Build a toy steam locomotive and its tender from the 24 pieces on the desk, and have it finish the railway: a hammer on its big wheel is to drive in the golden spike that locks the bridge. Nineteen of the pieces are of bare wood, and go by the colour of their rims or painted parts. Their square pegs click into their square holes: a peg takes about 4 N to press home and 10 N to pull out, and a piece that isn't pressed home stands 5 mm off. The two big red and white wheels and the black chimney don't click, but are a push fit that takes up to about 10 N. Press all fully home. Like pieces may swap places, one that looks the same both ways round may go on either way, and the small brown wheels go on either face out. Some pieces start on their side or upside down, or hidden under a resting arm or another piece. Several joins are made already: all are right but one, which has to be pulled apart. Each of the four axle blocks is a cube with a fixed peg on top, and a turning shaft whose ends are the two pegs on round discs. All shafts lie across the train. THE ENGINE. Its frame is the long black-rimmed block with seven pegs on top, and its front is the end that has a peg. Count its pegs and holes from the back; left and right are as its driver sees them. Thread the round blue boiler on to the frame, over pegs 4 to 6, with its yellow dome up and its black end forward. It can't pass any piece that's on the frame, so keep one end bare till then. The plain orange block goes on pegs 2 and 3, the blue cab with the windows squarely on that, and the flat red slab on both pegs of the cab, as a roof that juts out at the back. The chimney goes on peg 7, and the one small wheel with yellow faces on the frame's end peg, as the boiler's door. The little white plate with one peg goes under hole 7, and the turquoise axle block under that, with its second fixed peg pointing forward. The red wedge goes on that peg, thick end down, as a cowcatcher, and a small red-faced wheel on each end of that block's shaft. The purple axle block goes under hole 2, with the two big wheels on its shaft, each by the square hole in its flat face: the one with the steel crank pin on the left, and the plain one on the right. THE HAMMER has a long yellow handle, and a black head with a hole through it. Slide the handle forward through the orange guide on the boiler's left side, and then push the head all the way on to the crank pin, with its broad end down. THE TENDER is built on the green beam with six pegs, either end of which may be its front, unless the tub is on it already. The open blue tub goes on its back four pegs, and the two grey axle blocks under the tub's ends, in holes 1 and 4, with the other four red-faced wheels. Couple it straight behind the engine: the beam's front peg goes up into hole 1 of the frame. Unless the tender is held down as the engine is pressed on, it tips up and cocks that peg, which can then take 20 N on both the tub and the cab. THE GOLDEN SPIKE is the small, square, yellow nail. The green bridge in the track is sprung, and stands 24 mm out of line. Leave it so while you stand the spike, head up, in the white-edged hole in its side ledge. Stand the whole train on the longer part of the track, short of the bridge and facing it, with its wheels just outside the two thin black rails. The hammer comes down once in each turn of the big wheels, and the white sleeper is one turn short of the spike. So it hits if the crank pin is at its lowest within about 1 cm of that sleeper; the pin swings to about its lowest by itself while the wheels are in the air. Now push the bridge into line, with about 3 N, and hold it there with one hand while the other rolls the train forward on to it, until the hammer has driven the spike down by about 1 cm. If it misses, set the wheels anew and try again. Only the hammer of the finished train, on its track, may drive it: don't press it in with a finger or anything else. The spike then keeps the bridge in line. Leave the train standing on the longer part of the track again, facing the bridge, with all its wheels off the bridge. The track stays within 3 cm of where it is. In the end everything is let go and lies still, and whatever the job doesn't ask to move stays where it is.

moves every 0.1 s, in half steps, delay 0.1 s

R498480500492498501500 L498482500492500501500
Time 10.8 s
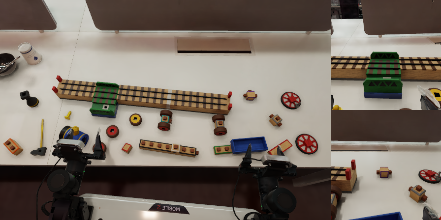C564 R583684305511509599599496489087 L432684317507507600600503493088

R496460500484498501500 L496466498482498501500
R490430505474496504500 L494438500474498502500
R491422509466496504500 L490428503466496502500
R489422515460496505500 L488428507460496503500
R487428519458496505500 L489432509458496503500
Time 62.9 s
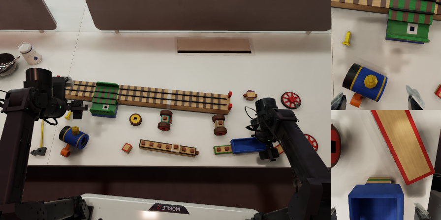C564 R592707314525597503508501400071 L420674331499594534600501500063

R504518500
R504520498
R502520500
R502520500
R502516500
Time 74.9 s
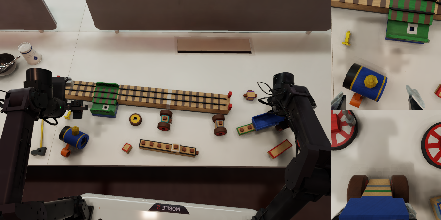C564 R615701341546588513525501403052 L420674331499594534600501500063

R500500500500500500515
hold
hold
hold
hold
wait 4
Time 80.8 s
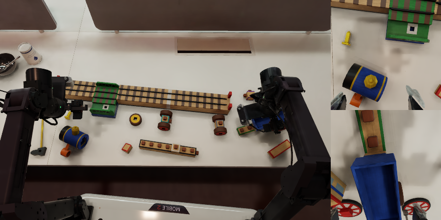C564 R593693334525597508485496599068 L420674331499594534600501500063

R494504496492482501500
R496504496496492500500
R496504498
R498504498
hold
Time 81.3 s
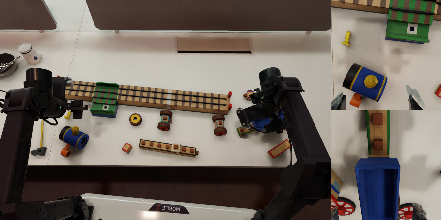C564 R592693334524597508475499597068 L420674331499594534600501500063

hold
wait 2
R504518502
R508532505498500502500
R511540507
R511538507
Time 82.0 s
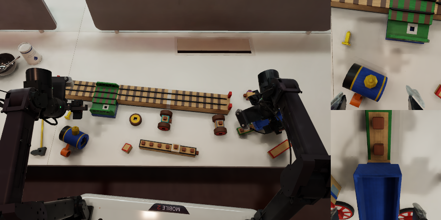C564 R592697334523597507474499597068 L420674331499594534600501500063

R508526503
R506522504
R506520504
R506522504
R504514504
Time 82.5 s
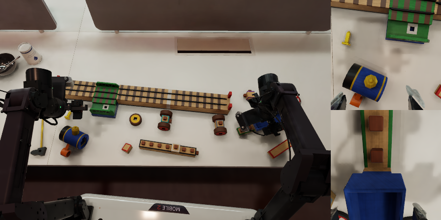C564 R593703335523597507474499597068 L420674331499594534600501500063

R504514502
R504516502
R506518500
R506518502
R504512502
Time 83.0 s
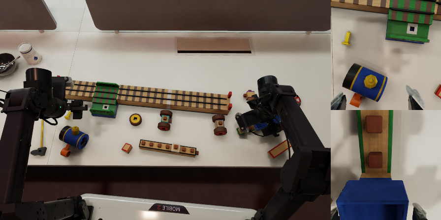C564 R594706335523597507474499596068 L420674331499594534600501500063

R502508502
hold
hold
hold
hold
hold
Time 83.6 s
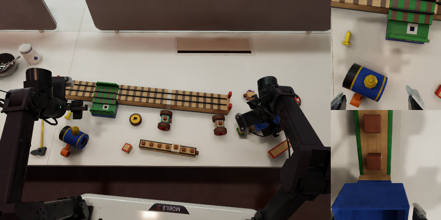C564 R595707335523597507474499597068 L420674331499594534600501500063

R500500500500500500460
R500500500500500500460
R500500500500500500460
R500500500500500500460
R500500500500500500460
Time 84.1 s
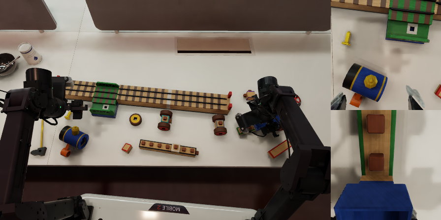C564 R595707335523597507474499597052 L420674331499594534600501500063

R500500500500500500460
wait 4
R500478498
R500456498
R496432500
R494418502502502500490
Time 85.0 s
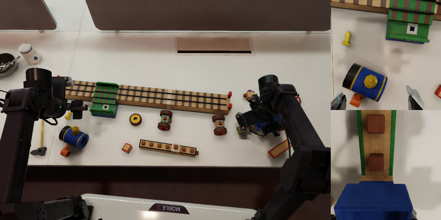C564 R594704335522597505474500597052 L420674331499594534600501500063

R466414500502506506490
R440416498503512512490
R422440498501514516490
R423464496499516516490
R427478493497518514490
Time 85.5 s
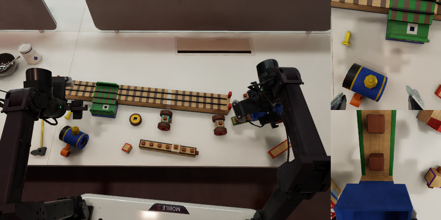C564 R583687337514599507479497598052 L420674331499594534600501500063

R450482496499514508490
R446490496499514510490
R436500497497514510490
R432504497497516512490
R452500497499512508490
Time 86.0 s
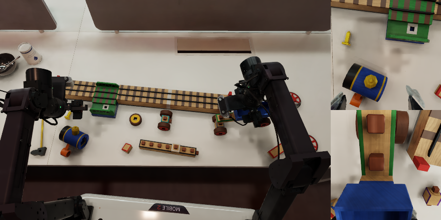C564 R568686336506600503488498599052 L420674331499594534600501500063

R470510500500510506490
R478520502500508504490
R476526502498508504490
R476518504500506504490
R486516503
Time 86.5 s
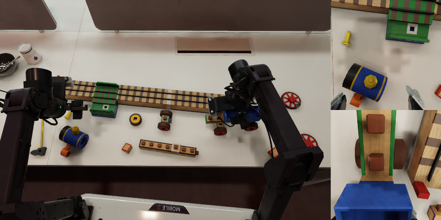C564 R560691336501600500494500600052 L420674331499594534600501500063

R496514502
R500514502
R498510502
R498508502
R498508502
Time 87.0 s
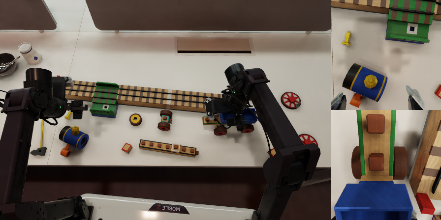C564 R559696336500600500495500600052 L420674331499594534600501500063

R498506502
hold
R500496502
R500494500
R500494500
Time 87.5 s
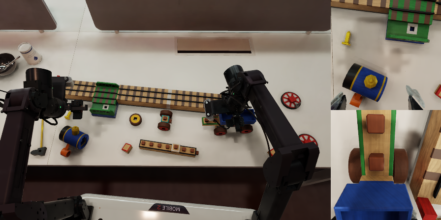C564 R559697336500600500495500600052 L420674331499594534600501500063

R500494500
R500494500
R500494500
R500494500
R500496500
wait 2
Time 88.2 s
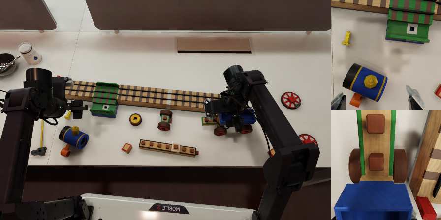C564 R559697336500600501496499600052 L420674331499594534600501500063

hold
R500504500
R496510500502498500490
R496510500
R498506502
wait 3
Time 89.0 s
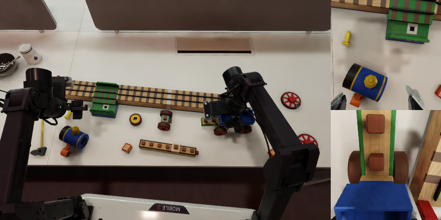C564 R558698336500600502495498600052 L420674331499594534600501500063

hold
R500502500
R500504500
R500506500
R500508502
R500512502
R500514502
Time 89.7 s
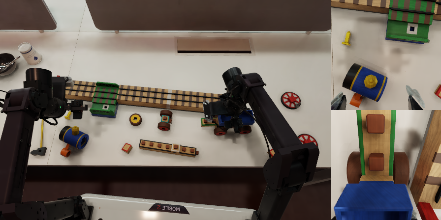C564 R558700336500600502495498600052 L420674331499594534600501500063

R500518498498500498490
R500520498
R502520498
R504518496496498496490
R504518496494498496490
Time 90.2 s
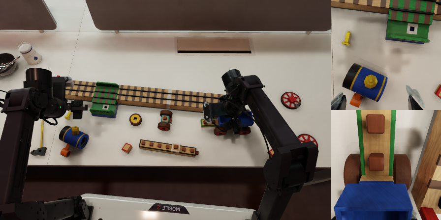C564 R558702336501600502495498600052 L420674331499594534600501500063

R504516496494500496490
R504516496494500496490
R502508498498500498490
R500498502500500500490
hold
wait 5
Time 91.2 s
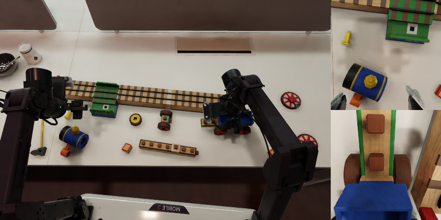C564 R558702336501600502495498600052 L420674331499594534600501500063

hold
hold
R500502500500500500516
R500500500500500500516
R500500500500500500513
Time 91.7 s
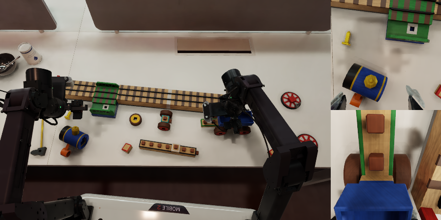C564 R558702336501600502495498600059 L420674331499594534600501500063

hold
hold
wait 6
R500480498 L518504521504506498509
R500460498 L533508542508514493509
R500450498 L548512559513518491505
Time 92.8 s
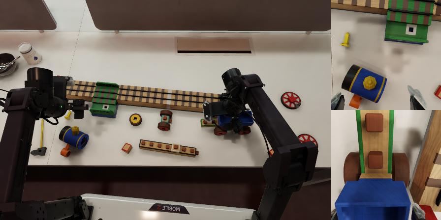C564 R558700336501600502495498600066 L421675333500594535600500498068

R500452496 L553510562515520491500
R502454494 L557510562515522491500
R502472496 L537508539510514493500
R506474494502508500500 L541506537512514493500
R510468495504516502500 L551508542514518493500
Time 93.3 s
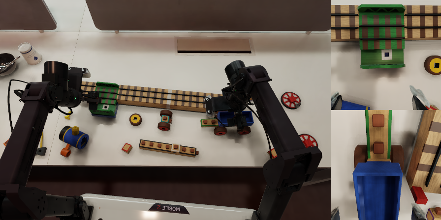C564 R559691336501600502495498600066 L431678344511590542599495485071

R512456495506520502500 L566514551513522489500
R508466495504514502500 L545510535510516493500
R512474493504516502500 L546506533510516493500
R514478493504522504500 L557506536513518491500
R518472493506528504500 L573510543515524489500
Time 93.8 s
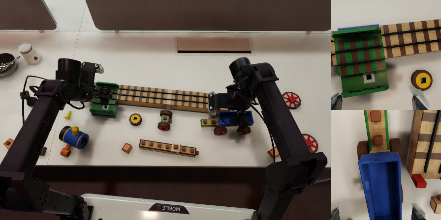C564 R560684334500600504507496600066 L442680353521586547596492472071

R512480495504520502500 L550504530511516491500
R512486495504518502500 L552506526509516491500
R516486495504522504500 L562508526511518491500
R518482495506528504500 L578510530513524489500
R512486497506520504500 L554504522511516491500
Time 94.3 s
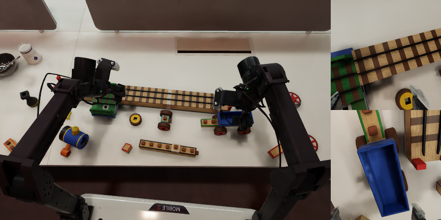C564 R564681333499600507524494597066 L456683360534580550590488458071

R510488497506520504500 L554504520511516491500
R512488497506522504500 L566504519513520491500
R516486495508528503500 L584508520513526489500
R512490497506520504500 L557504512509518491500
R512492499506520504500 L555502510509516491500
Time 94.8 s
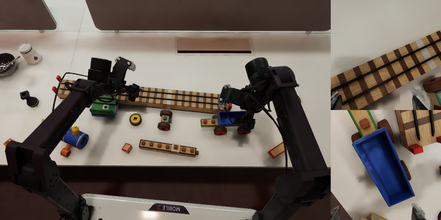C564 R567678331499599510540491591066 L470686364546574549582486445071

R514492499506522504500 L567502511513518489500
R516490497508526503500 L585508510513524487500
R510490499506520504500 L558502504509518491500
R510492499506520504500 L556500502511518491500
R512492497506524504500 L568500501513520489500
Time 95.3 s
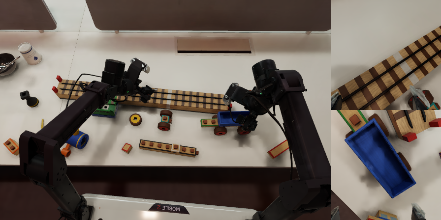C564 R569677330498599513554490584066 L483688365556568548574485434071

R516490495508528505500 L586506498513526487500
R512492499506518504500 L560504494509518491500
R512494499506518504500 L556500492511518491500
R512494497508522505500 L566500491513520489500
R514492495508528505500 L585506484513526487500
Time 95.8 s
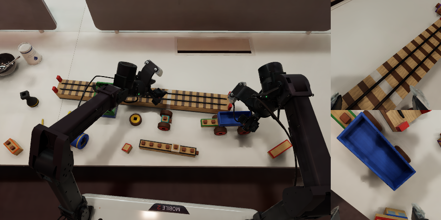C564 R572677328498599516567489574066 L497689365567560544563486424071

R510492501506520504500 L559504486507520489500
R510496501506520504500 L555500484509518489500
R514496497508524505500 L563500481513520487500
R516494495508528505500 L580504474513526487500
R510492499506518504500 L557502478509520491500
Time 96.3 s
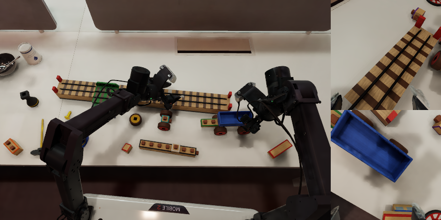C564 R576676326498598520580489558066 L514693360578551535548487413071

R508494499506518504500 L552498476509518489500
R512496497508522505500 L560494474513520487500
R516494495509528507500 L575502462513526485500
R510494501508520503500 L552502470509518489500
R510494499506520504500 L546500469509518489500
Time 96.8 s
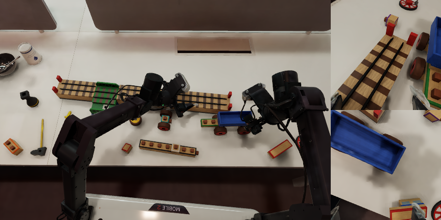C564 R578675325498597523588491546066 L526694355585544527535489407071

R512494497508522505500 L554500464511520487500
R516494495508526505500 L570504449511526487500
R510494499506518504500 L549502462509520491500
R510496501506520506500 L542498465509518489500
R512496497508522505500 L542496465511518487500
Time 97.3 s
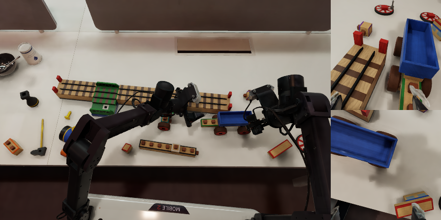C564 R580675323498597526595493531066 L537696347592536517521493403071

R512494497508522505500 L547500458511520487500
R510492499508518503500 L541500457507518489500
R506494504506512502500 L522498476506510494500
R506496502506512504500 L517496481506508494500
R508496501506514504500 L517498481506510494500
